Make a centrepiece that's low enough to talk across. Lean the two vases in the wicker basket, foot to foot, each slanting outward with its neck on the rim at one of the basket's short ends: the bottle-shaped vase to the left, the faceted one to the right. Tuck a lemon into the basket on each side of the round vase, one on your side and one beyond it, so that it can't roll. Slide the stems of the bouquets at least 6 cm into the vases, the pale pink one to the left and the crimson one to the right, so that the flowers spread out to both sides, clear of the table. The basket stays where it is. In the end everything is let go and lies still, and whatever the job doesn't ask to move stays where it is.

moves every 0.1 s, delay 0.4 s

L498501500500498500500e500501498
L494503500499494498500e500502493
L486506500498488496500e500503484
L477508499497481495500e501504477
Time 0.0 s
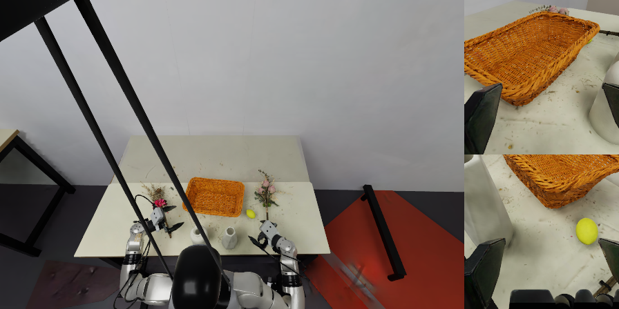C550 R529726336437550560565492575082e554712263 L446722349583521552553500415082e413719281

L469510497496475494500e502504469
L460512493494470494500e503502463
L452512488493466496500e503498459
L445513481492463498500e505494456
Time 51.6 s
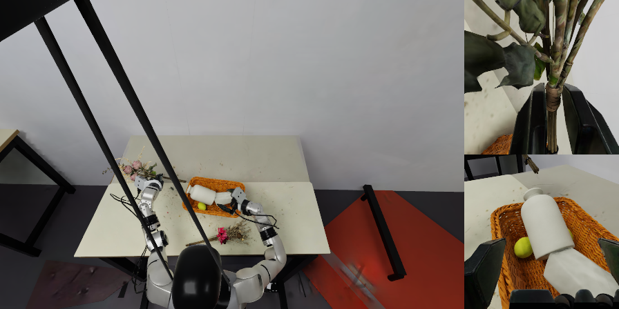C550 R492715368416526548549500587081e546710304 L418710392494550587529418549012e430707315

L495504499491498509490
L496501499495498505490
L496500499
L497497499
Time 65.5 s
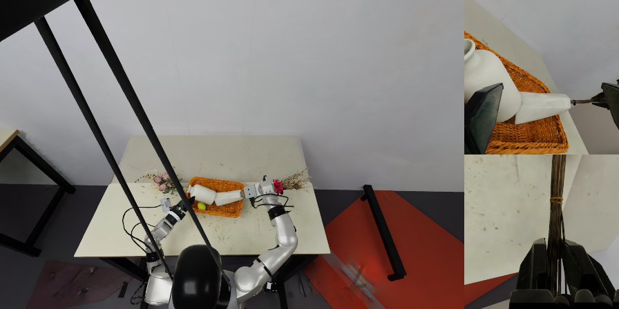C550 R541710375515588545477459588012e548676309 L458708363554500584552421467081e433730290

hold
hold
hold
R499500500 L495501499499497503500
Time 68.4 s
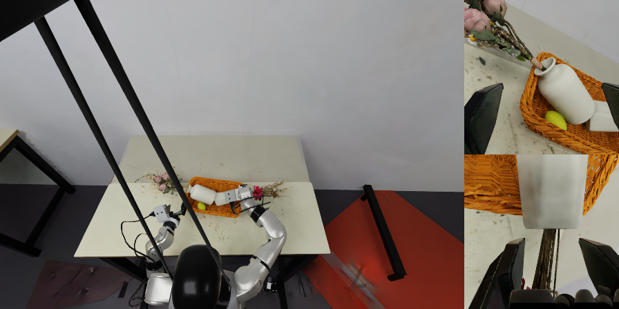C550 R519723377508587549478454586047e541683316 L443711358506524597588454506081e432731287

R495475481498500501521
R495479482
R496489488
R498492490
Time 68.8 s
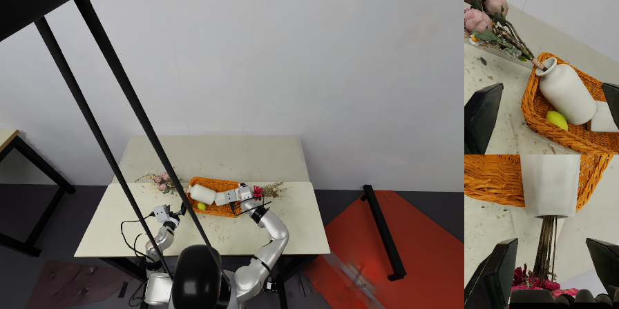C550 R519717374509587549478453586068e542680315 L443711358506524597589454506081e432731287

R497492491
R498493493
R498495493
R499495493
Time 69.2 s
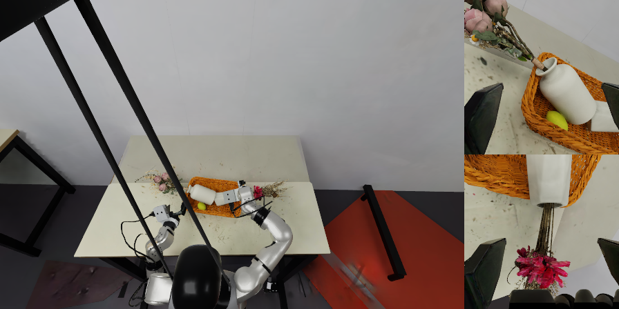C550 R518709369508587549477454586081e544676313 L443711358506524597589454506081e432731287

R499496494
R499497495e500491496
R499497495e500490496
R500499494
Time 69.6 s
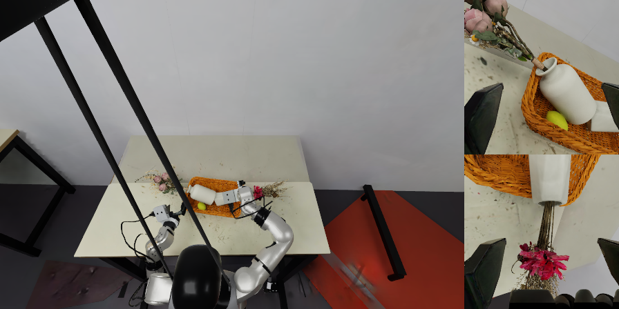C550 R518707367508587549477454586081e544674312 L443711358506524597589454506081e432731287

R500502494
R500499494
R500498494
R500500495
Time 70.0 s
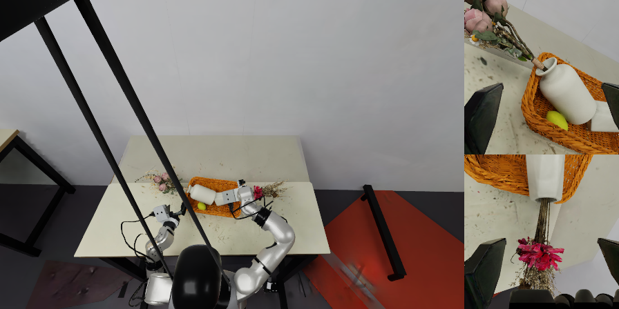C550 R517703366508586550477453585081e544671311 L443711358506524597589454506081e432731287

R500501497
R500502498
R500502498
R500502499
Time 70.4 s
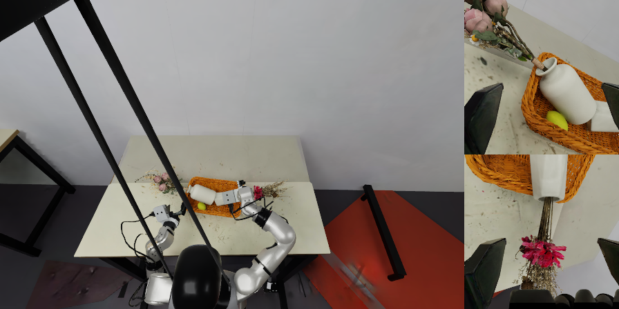C550 R517702364508587549477454586081e545670310 L443711358506524597589454506081e432731287

R500502499
R500502499
hold
hold
hold
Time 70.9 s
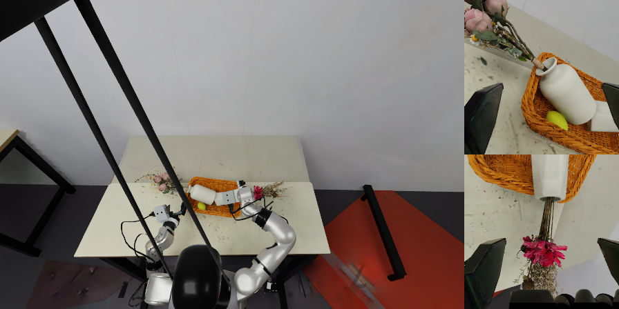C550 R517702364508587549477454586081e545670310 L443711358506524597589454506081e432731287

hold
hold
hold
hold
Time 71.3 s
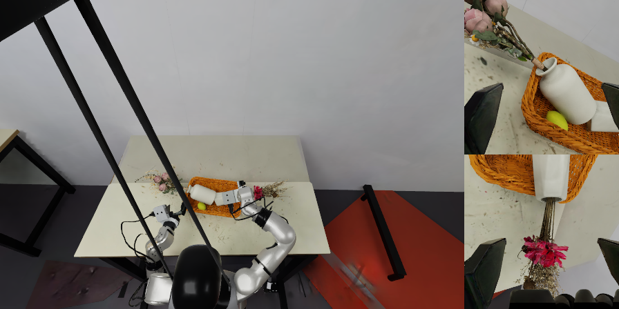C550 R517702364508587548478454586081e545670310 L443711358506524597589454506081e432731287

hold
hold
hold
hold
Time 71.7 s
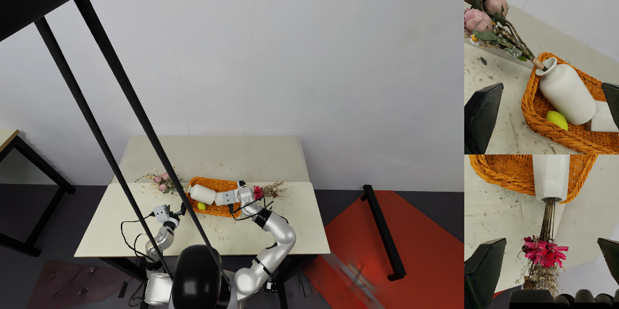C550 R517702364508587548478455586081e545670310 L443711358506524597589454506081e432731287

hold
hold
hold
hold
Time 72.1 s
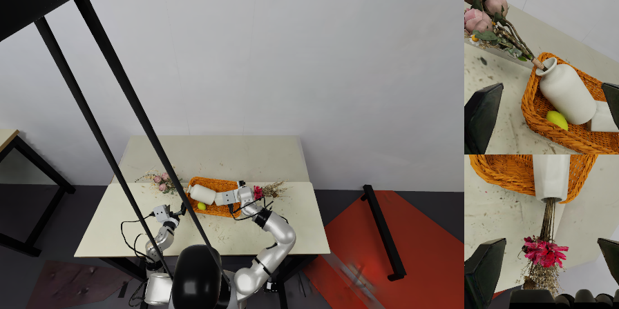C550 R517702364508587548478455586081e545670310 L443711358506524597589454506081e432731287

done
